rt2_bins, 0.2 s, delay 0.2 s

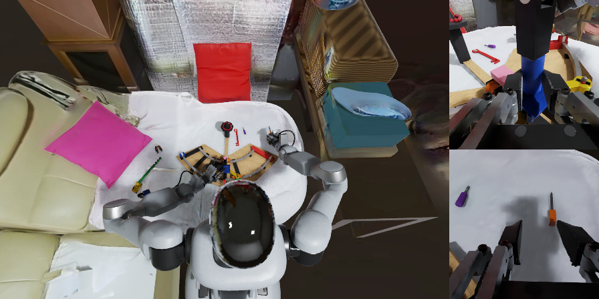R 724 -280 76, 78 14 -61, 16 -99 -2, 43. L 478 29 141, 62 -73 -28, -76 -65 3, 24. Camera -80 34 1396, 47 -1 -88, -2 -100 -1

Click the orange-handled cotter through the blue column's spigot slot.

0 131 125 125 128 128 124 142 128 128 128 128 128 128 255
